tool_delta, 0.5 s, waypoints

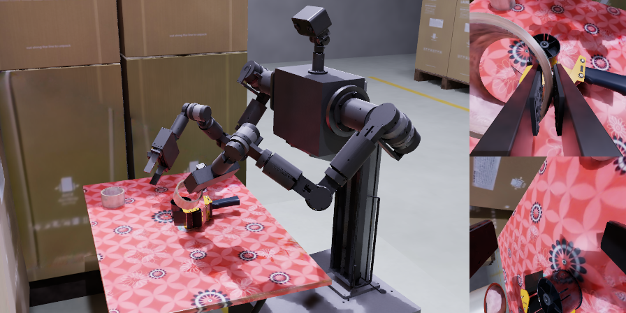R -300 728 1797, -40 62 -68, 7 76 65, 86. L -114 692 1601, -38 65 66, 80 -12 58, 8. Base. Camera 847, 0 34 94, 100 0 0

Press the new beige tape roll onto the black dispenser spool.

R449462460539473544500 L572500554500554481492 B500500500
